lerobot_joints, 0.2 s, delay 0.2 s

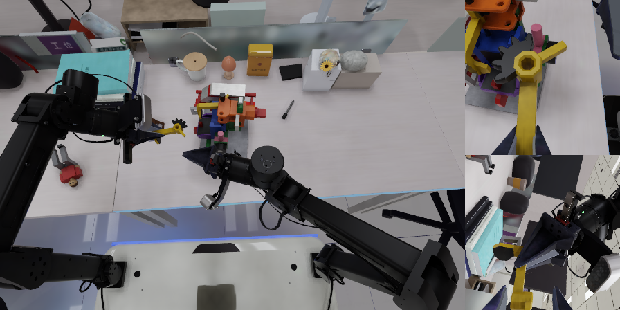R joints 48 76 47 26 -25 -104, 248 53 281, 32 95 -7, -16 13 98, 34. L joints -5 91 92 -69 49 70, 320 133 266, 13 -78 -61, -99 -9 -9, 12. Camera 32 -29 793, 39 -3 -92, -4 -100 1
{"right_j1.pos": 48.4, "right_j2.pos": 76.1, "right_j3.pos": 47.0, "right_j4.pos": 26.0, "right_j5.pos": -25.0, "right_j6.pos": -103.5, "right_grip.pos": 39, "left_j1.pos": -5.4, "left_j2.pos": 91.2, "left_j3.pos": 92.0, "left_j4.pos": -69.3, "left_j5.pos": 49.2, "left_j6.pos": 70.0, "left_grip.pos": 14}

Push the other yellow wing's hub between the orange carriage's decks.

{"right_j1.pos": 43.5, "right_j2.pos": 69.6, "right_j3.pos": 42.7, "right_j4.pos": 23.8, "right_j5.pos": -27.6, "right_j6.pos": -92.5, "right_grip.pos": 40, "left_j1.pos": -9.2, "left_j2.pos": 113.0, "left_j3.pos": 118.1, "left_j4.pos": -84.0, "left_j5.pos": 45.0, "left_j6.pos": 77.5, "left_grip.pos": 0}
